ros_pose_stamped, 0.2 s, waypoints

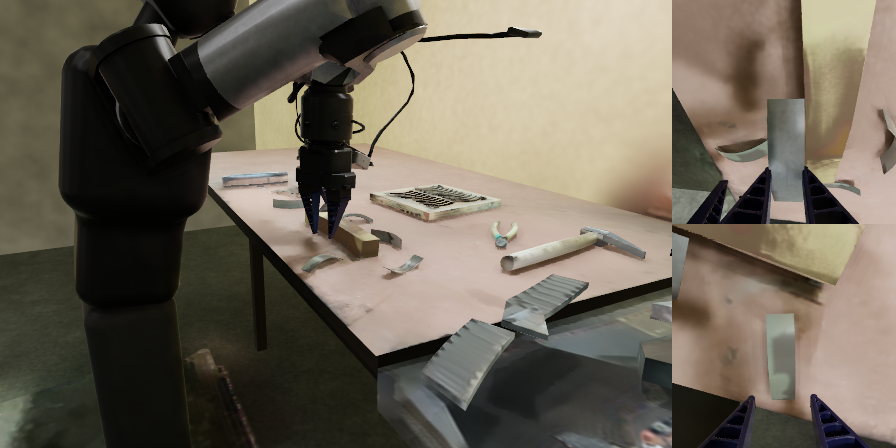R 262 -134 65, 1 0 -100, 30 -95 0, 38. L 334 -31 90, -15 -36 -92, 99 -9 -12, 22. Camera -108 -840 328, 47 83 -30, 87 -49 0
right_pose: {position: {x: 0.2620, y: -0.1340, z: 0.0645}, orientation: {x: 0.988, y: 0.154, z: 0.003, w: 0.001}}
right_gripper: {position: 0.0380}
left_pose: {position: {x: 0.3340, y: -0.0313, z: 0.0896}, orientation: {x: 0.715, y: 0.671, z: -0.180, w: 0.082}}
left_gripper: {position: 0.0218}

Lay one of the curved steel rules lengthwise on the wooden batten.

right_gripper: {position: 0.0382}
left_pose: {position: {x: 0.3359, y: -0.0316, z: 0.0894}, orientation: {x: 0.712, y: 0.671, z: -0.190, w: 0.079}}
left_gripper: {position: 0.0000}
